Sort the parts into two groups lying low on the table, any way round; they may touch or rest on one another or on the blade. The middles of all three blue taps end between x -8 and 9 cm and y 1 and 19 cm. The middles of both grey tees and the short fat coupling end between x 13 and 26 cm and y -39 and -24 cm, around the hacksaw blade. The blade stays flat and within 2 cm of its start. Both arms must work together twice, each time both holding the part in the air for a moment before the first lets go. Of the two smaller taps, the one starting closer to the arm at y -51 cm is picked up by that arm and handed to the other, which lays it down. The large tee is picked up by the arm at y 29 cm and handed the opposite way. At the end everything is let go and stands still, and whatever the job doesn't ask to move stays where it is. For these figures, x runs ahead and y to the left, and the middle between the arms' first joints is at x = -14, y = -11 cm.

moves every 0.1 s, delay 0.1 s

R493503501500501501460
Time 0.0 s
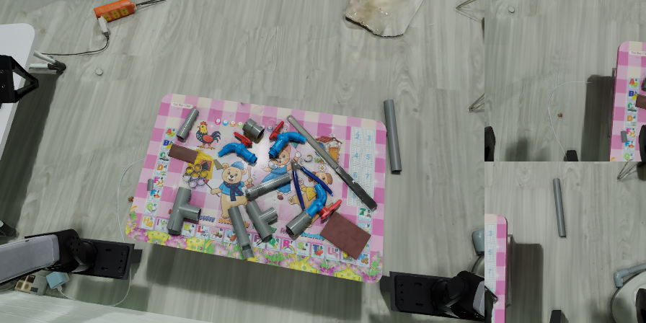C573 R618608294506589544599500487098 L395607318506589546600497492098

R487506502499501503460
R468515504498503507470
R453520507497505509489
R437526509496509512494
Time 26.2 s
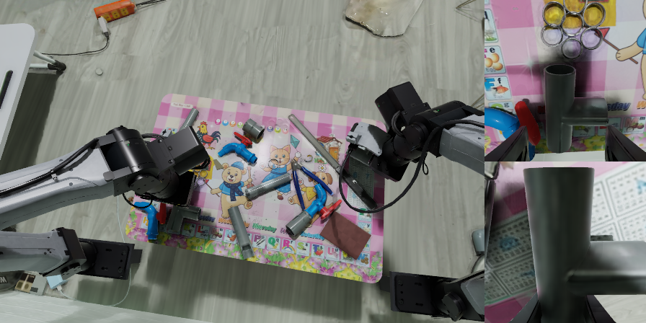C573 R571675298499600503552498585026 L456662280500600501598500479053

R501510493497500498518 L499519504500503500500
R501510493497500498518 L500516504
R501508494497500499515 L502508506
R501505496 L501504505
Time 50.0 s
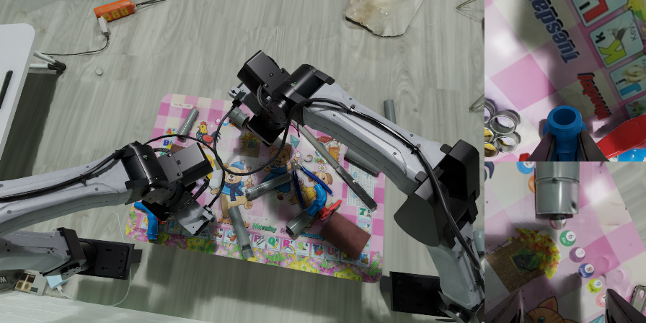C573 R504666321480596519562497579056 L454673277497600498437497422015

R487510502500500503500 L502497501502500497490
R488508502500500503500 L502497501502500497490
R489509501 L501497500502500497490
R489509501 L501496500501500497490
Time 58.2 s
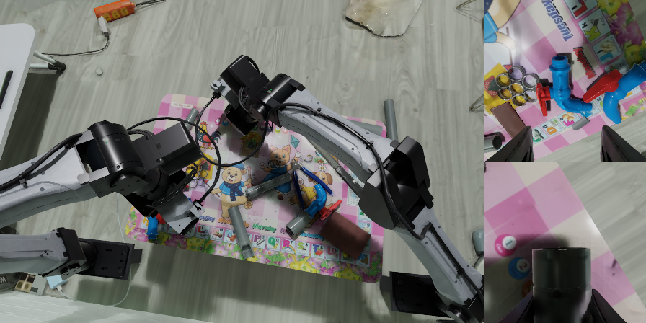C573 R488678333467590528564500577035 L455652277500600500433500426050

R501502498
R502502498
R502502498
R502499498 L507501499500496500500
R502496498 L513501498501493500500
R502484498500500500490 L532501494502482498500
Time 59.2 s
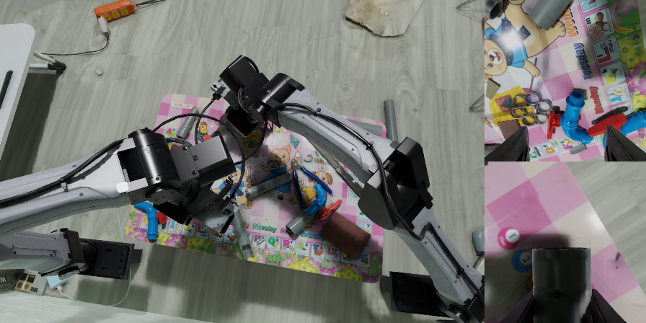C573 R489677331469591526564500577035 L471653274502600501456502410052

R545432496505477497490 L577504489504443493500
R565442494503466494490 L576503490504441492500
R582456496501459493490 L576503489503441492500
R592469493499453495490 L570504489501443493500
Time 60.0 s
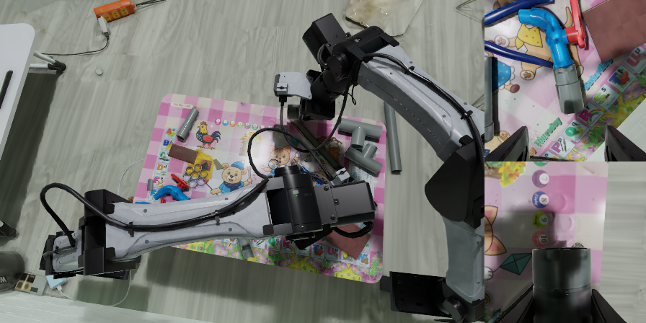C573 R530666328470595499506503600035 L524654265518598508553497415052

R552484478502461515490 L499520501502484505500
R530494481503471513490 L493529503503491506500
R515501485503480511490 L495537504504496506500
R503503489504487509490 L497538504504498505500
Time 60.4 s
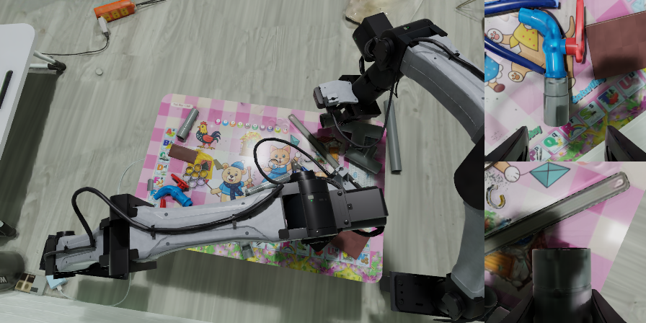C573 R548669325465592484474507596035 L526659265515599508566496425052

R498502496505492508490 L504530506505499501500
R498497502506496507490 L506521506505500500500
R498493503506497506490 L504517506505500500500
R499490502505498506490 L502514505505500501500
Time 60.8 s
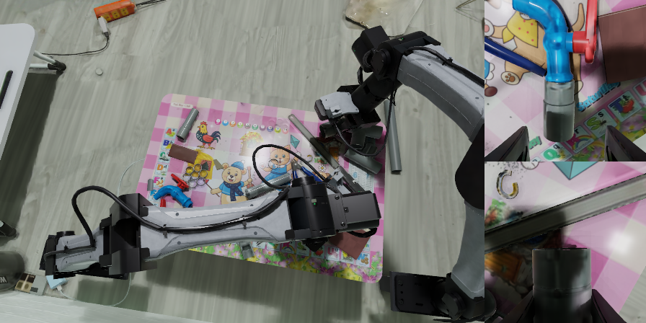C573 R548675323464591482467506594035 L526665265514599508567497426052

R500488500504499505490 L499514504505500502500
R500487500503499505490 L498512504505500502500
R500486499503499505490 L497512504505500503500
R500485499503499505490 L497511505505500503500
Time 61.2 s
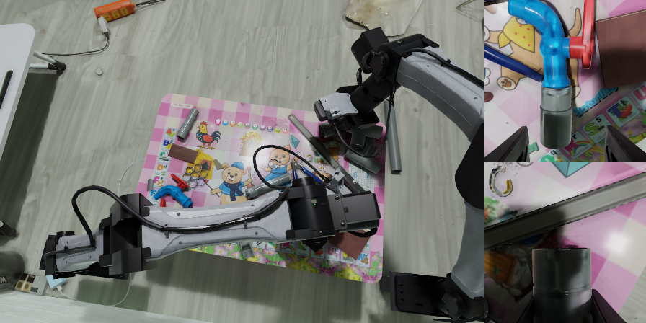C573 R548676323463591483467504594035 L526666265514599508567496426052

R500485499503499505490 L498508504504500502500
R499484500503499504490 L499508502503500502500
R499484502503499503490 L499507500
R500488502503500502490 L500504499
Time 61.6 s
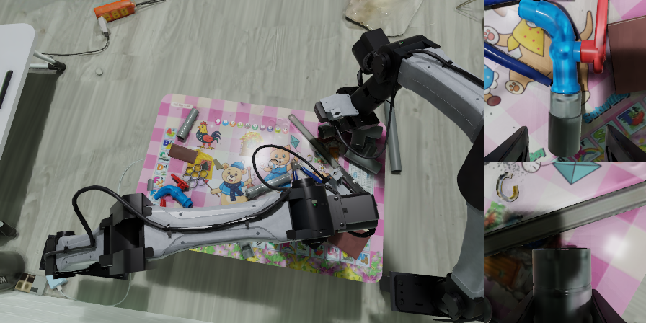C573 R547674322461590483465503594035 L526668267513598512568500426052

R501494501 L500502497
R502499500 L500500497
R503502500 L500500498
R503503500
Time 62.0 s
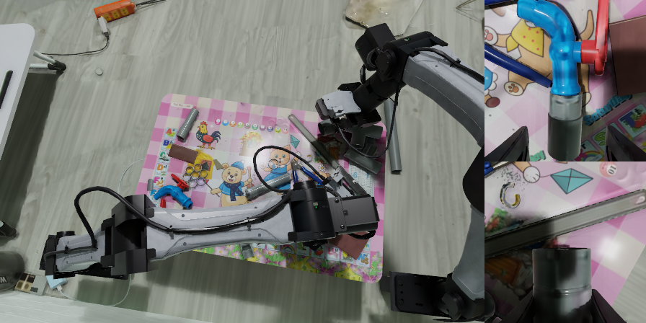C573 R547671323459590485465500594035 L526669266512598513567501426052

R502503500
R501503500
R500502500
hold
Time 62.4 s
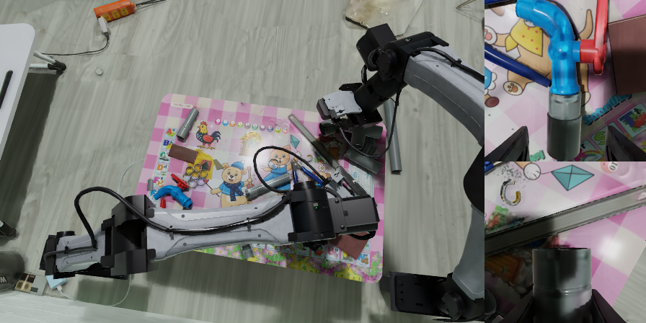C573 R547672323459590485465500594035 L526669266512598513567501426052

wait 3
R501503501 L500502501
R501505501500499500490 L501504502
R502511502 L502511503
R503516502 L503517505
R503520501 L504523506
R503522500 L505527506
R502519500 L505523504
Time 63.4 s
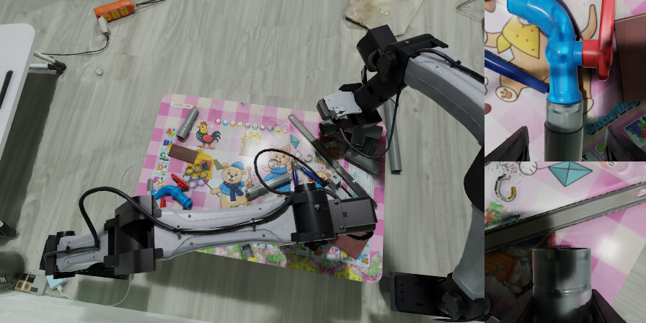C573 R547673323459590486465499594035 L526673266511599513567502426052

R502517500 L506517504
R502516499 L505508504
R502516498497499499490 L505503504
R502516497497499499490 L503502504
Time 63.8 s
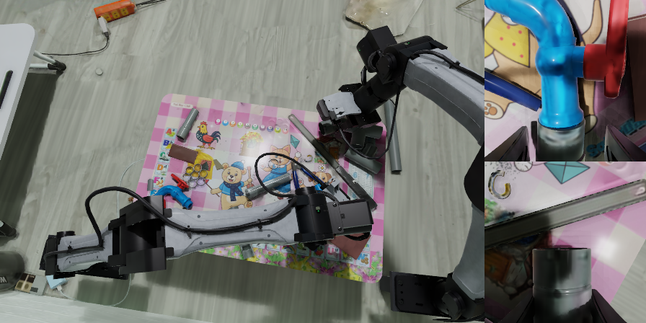C573 R547674324459590487465497594035 L527679266511599513567502426052

R502515497497499499490 L502501504
R502514497497499499490 L501501504
R502511498497499499490 L500502504
R501506499498500500517 L500502503499501500460
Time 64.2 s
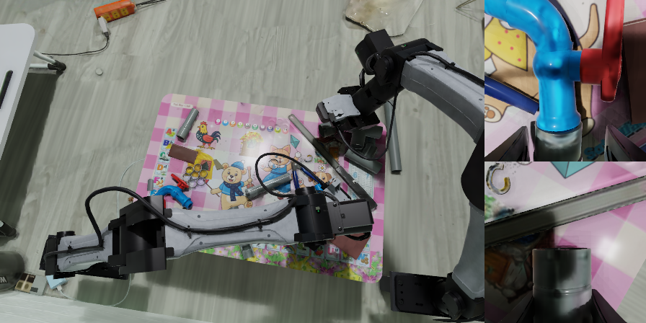C573 R548677323459590485464499593035 L527679267512598513567501426052

R500501500499500500517 L500501503499501500460
R500500500500500500514 L500500501499501500473
L500499500499501500476
L501499500499501500476
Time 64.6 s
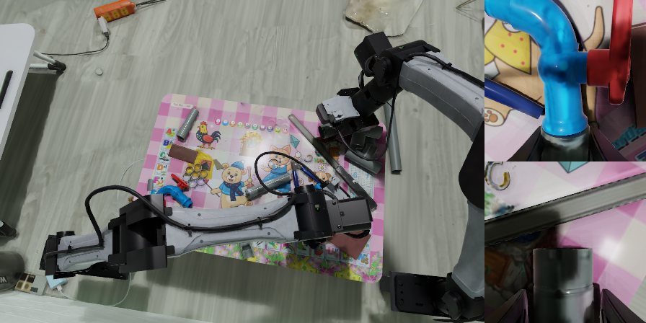C573 R548678323459590484464500593050 L527679267512598513567501426030

L500499500499500500476
hold
hold
R501496500
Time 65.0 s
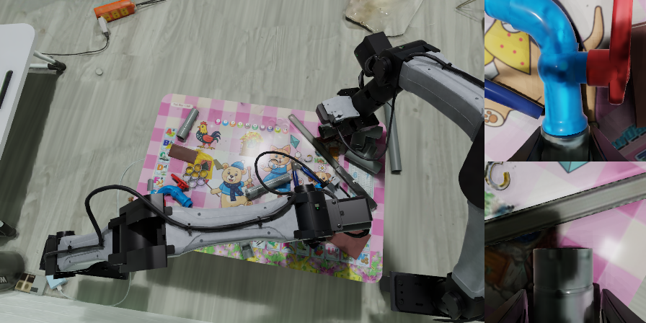C573 R548678323459590484464500593050 L527679267512599512567501426030

R503493501
R504481501 L500497500
R505469502 L500495500
R508451500501500497540 L500484500501500498490
R511437497502500495540 L501473500501500497490
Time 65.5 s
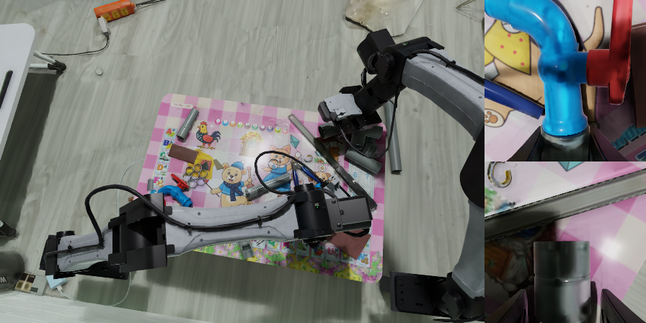C573 R549675324459590485464500593060 L527679267512599512567501426030

R528431491504501486528 L497457498501500495490
R545428487507502478508 L493441497501500494490
R561431486510503471500 L477435497502499493490
R571438486512504467500 L462430496502497491490
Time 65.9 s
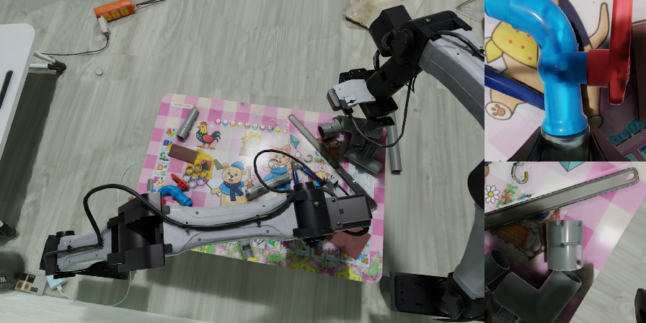C573 R555661325469594488464500593097 L525677268511599512567501426030

R563453487510504471500 L439441496502495493490
R552464489507503475500 L431456497502494493490
R534476491504502483500 L426471498502492493490
R522482492503501489500 L426479498502491493490
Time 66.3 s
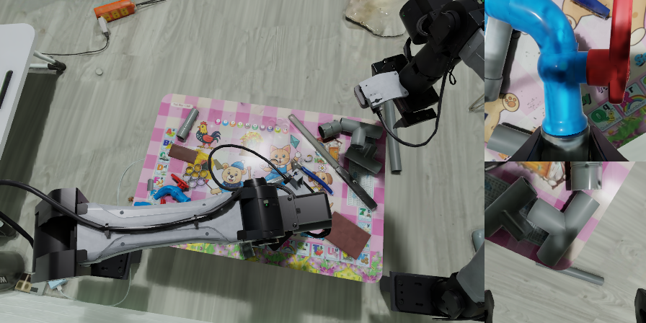C573 R569650323490599497467499594097 L506665266509599511568502427030

R514482494504501493500 L426481499502490493490
R510482495504501495500 L427481499502490493490
R509482494503501495500 L432485499502491493490
R508482494503501496500 L436491499502491494490
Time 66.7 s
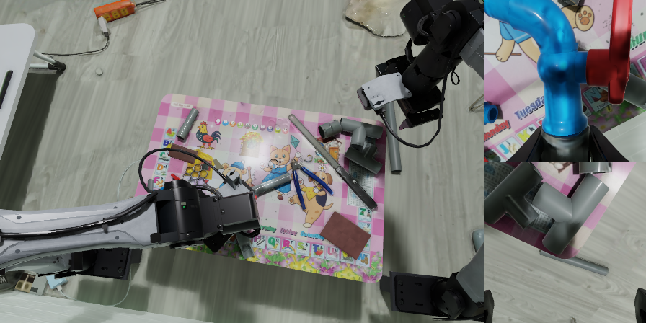C573 R572650323496600497467502594097 L475662265507599511574503433030

R507483495503501497500 L453502499502493495490
R504488497502501498500 L468511500502494495490
R502494499 L487519500502496495490
L497523501503497494490
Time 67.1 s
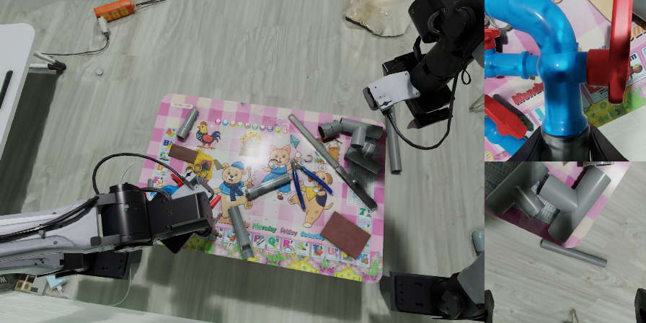C573 R574645321499600500467500594097 L458665264505599511577503436030

R499501502 L505518502503497493490
R498501502 L508514503503497493490
R498502502 L508507503503497494490
R498502502 L506503502502497495490
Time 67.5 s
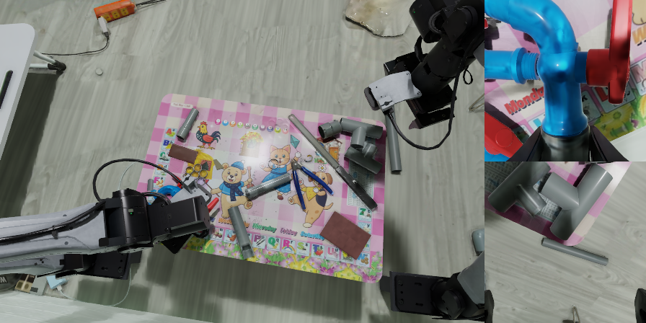C573 R574645321499600500468500595097 L457672264507599512577502437030

R499502502 L503500501502497496490
R499503501 L501499501502498497490
R499504500 L499499501502498498490
R499504500 L499500500502498498490
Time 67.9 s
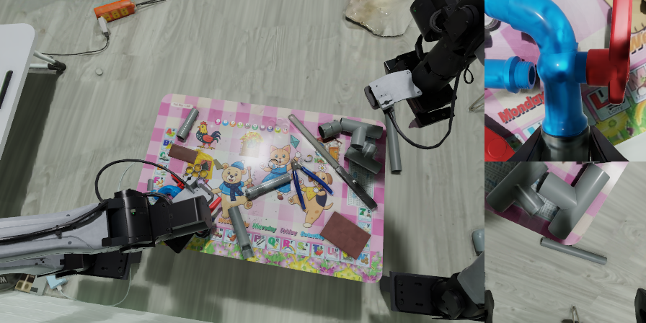C573 R574644321499600500468499595097 L459672264509599512577501437030

R499504500 L499499500502498498490
R499504500 L500497501502498498490
R500504500 L501495502502499498490
R500504501 L502495503502499498490
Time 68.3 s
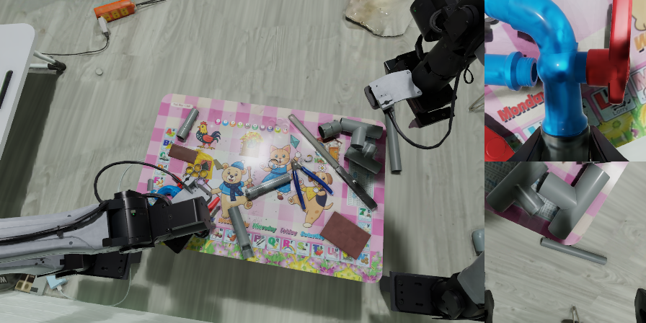C573 R574644321499600500468499595097 L458673264509599512579501439030

R500503500 L501496502
R500503500 L501498502
R500503500
R500503500
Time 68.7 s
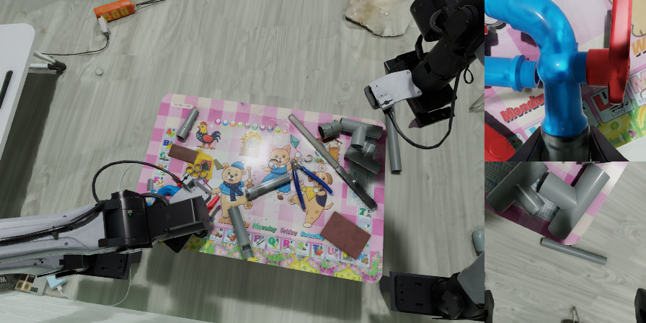C573 R574644321499600500468499595097 L458672265510599514580501439030

R500503500
R500503500
R500502500
hold
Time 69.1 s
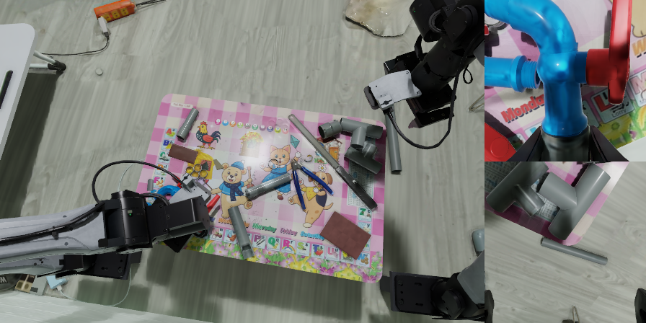C573 R574645321499600500468500595097 L458672265510599514580501439030

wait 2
L501502499
L501504498
L501510498
L501515497
L499520497
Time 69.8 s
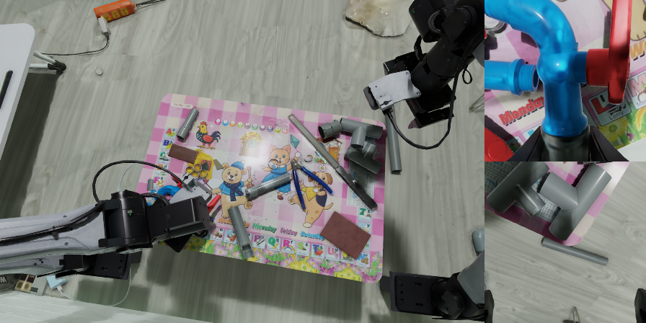C573 R574645321499600500468500595097 L459672265511598514580500439030

L498522496
L499519497
L499515497
L499511498
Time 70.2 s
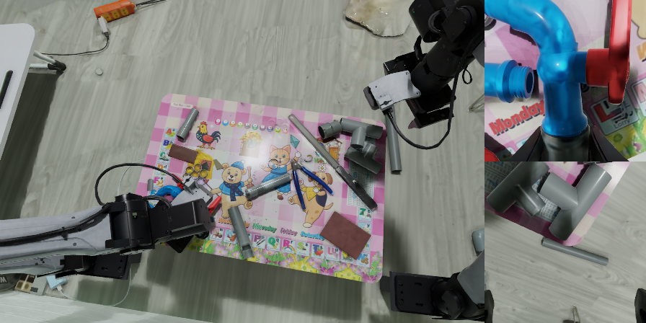C573 R574645321499600500468500595097 L459676265512598514580499439030

L497509498
L496509497499500503518
L495509497499500504518
L495509497499500504515
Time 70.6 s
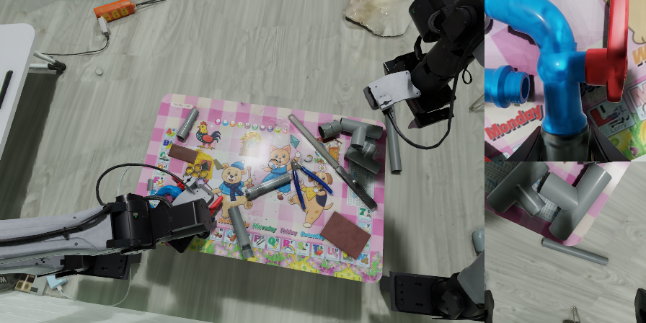C573 R574645321499600500468500595097 L460677265513598515580499439039

L495508497499500503500
L496506498
L498503499
hold
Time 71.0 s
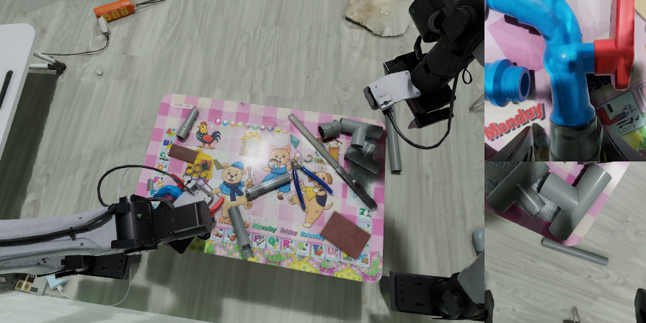C573 R574645321499600500468500595097 L458679264510598514580500439046

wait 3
L500496499
L499492498
L499478498500500500540
L499463498500500500540
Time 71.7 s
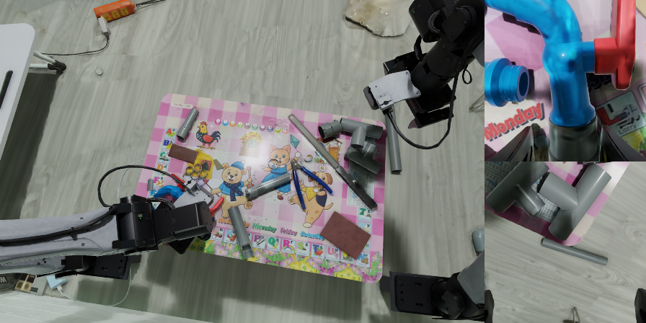C573 R574645321499600500468500595097 L458679264510599514580501439056

L494445504499496499532
L489434510499492499513
L469437522495481503506
L452443532492472507500
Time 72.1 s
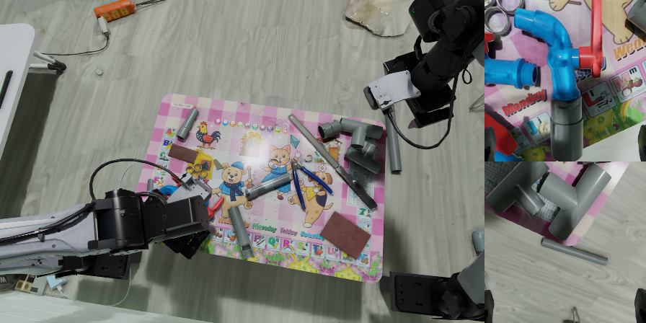C573 R574645321499600500468500595097 L460665266513598515582498442097

L439453537487465508500
L436459534484463507500
L446466523485470504500
L458472512486477502500
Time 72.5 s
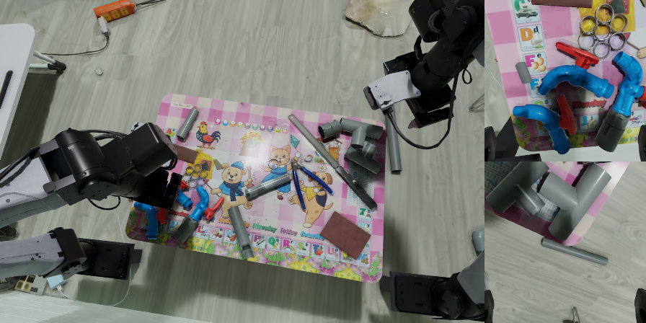C573 R574645321499600500468500595097 L444651284501599512598501480097

L476482498489489501500
L489488491491496500500
L496493489493500499500
L498493491494501498500
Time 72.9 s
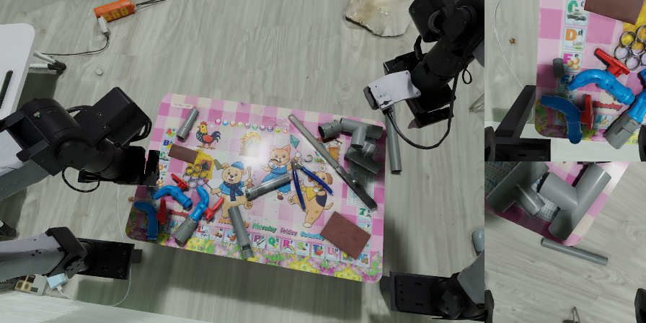C573 R574645321499600500468500595097 L436647287498600506600502495097

L499492493495501498500
L499492493496501498500
L500493495497501499500
L500496496
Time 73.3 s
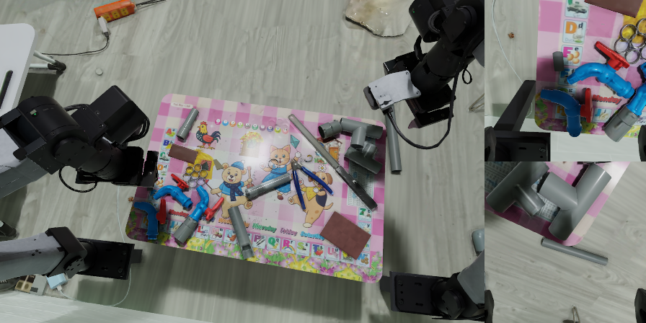C573 R574645321499600500468500595097 L436646286499600503600501495097

L499498498
hold
hold
hold
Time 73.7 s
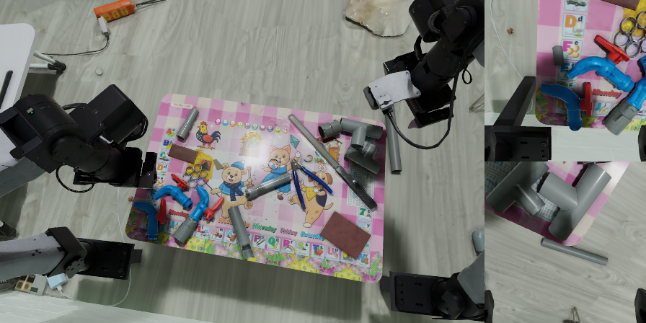C573 R574645321499600500468500595097 L436645285499600501600501494097

hold
hold
hold
hold
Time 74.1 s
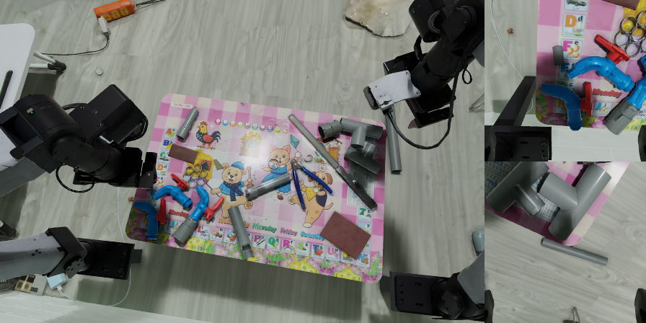C573 R574645321499600500468500595097 L436645285499600501600501494097

hold
hold
hold
hold
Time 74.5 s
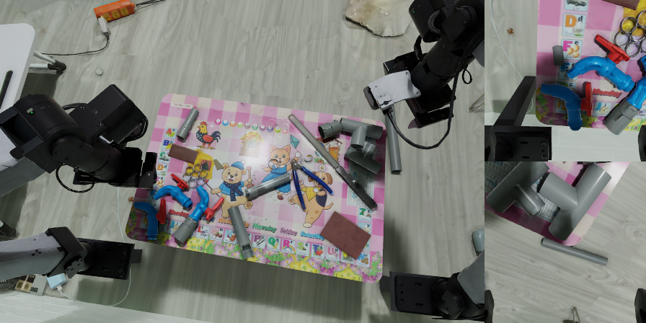C573 R574645321499600500468500595097 L436645285499600501600501494097

hold
hold
hold
hold
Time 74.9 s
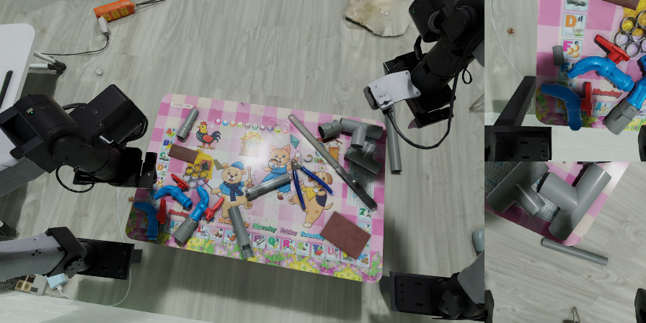C573 R574645321499600500468500595097 L436645285499600501600501494097

done
